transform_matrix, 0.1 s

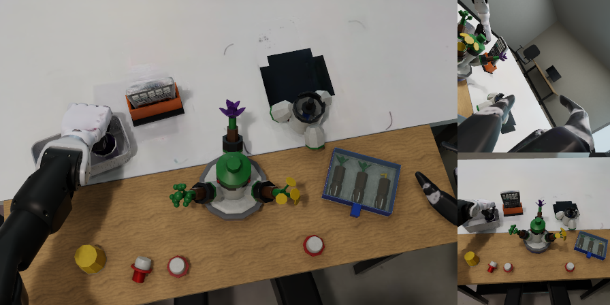R 392 -288 253, 70 72 4, 40 -44 81, 57, tips 1 85 170, 0 157 180, -12 94 122, -29 102 125, -46 105 121. L 607 248 47, 1 0 -100, 96 -29 1, 1, tips -2 114 155, -2 145 159, 11 110 106, 31 106 108, 49 108 108. Camera 181 63 1005, 34 -5 -94, -15 -99 0
right matrix: -0.597 0.400 0.696 0.392 0.543 -0.437 0.717 -0.288 0.591 0.806 0.044 0.253; gripper: 0.057; thumb: 0.001 0.085 0.170; index: 0.000 0.157 0.180; middle: -0.012 0.094 0.122; ring: -0.029 0.102 0.125; little: -0.046 0.105 0.121
left matrix: 0.289 0.957 0.006 0.607 0.957 -0.289 0.002 0.248 0.004 0.005 -1.000 0.047; gripper: 0.001; thumb: -0.002 0.114 0.155; index: -0.002 0.145 0.159; middle: 0.011 0.110 0.106; ring: 0.031 0.106 0.108; little: 0.049 0.108 0.108

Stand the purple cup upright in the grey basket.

right matrix: -0.598 0.400 0.695 0.391 0.541 -0.438 0.718 -0.288 0.591 0.805 0.045 0.253; gripper: 0.061; index: 0.000 0.156 0.180
left gripper: 0.000; thumb: -0.002 0.113 0.155
